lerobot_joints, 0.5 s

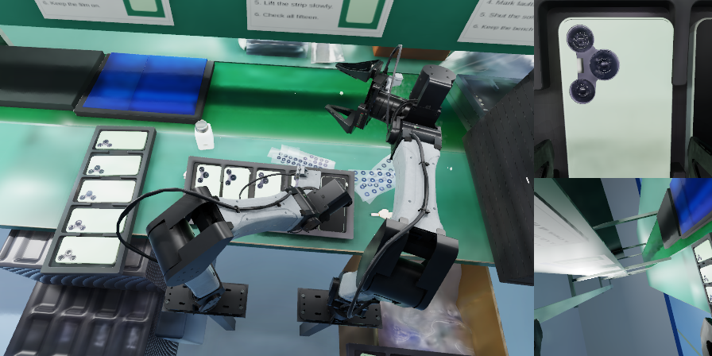R joints -15 83 73 -4 -75 89, 384 -106 365, 49 87 -6, -21 5 -98, 98. L joints -56 89 52 -28 -29 -49, 254 -68 75, 60 -4 -80, -3 -100 2, 83. Camera -126 16 832, 51 2 -86, 7 -100 1
{"right_j1.pos": -15.0, "right_j2.pos": 83.3, "right_j3.pos": 73.3, "right_j4.pos": -3.7, "right_j5.pos": -75.4, "right_j6.pos": 88.7, "right_grip.pos": 100, "left_j1.pos": -56.4, "left_j2.pos": 88.9, "left_j3.pos": 51.7, "left_j4.pos": -28.3, "left_j5.pos": -28.6, "left_j6.pos": -49.1, "left_grip.pos": 85}

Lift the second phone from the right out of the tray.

{"right_j1.pos": -15.0, "right_j2.pos": 83.3, "right_j3.pos": 73.3, "right_j4.pos": -3.7, "right_j5.pos": -75.4, "right_j6.pos": 88.7, "right_grip.pos": 100, "left_j1.pos": -56.0, "left_j2.pos": 92.2, "left_j3.pos": 52.1, "left_j4.pos": -28.1, "left_j5.pos": -29.0, "left_j6.pos": -49.4, "left_grip.pos": 86}
